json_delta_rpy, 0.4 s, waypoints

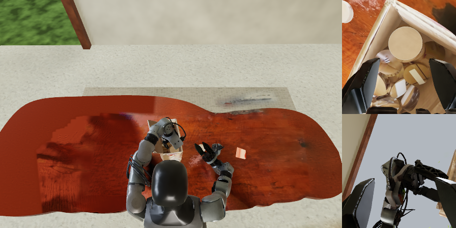R 328 -130 177, 54 64 55, 28 47 -83, 64. L 340 10 151, -13 -19 -97, -61 79 -7, 56. Camera -127 -7 1117, 57 2 -82, 2 -100 -2

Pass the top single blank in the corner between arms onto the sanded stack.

{"right": {"grip": 0.76}, "left": {"position": {"x": -6.2, "y": -4.7, "z": -35.0}, "rotation": {"roll": -1.4, "pitch": 2.1, "yaw": -0.5}, "grip": 0.67}}
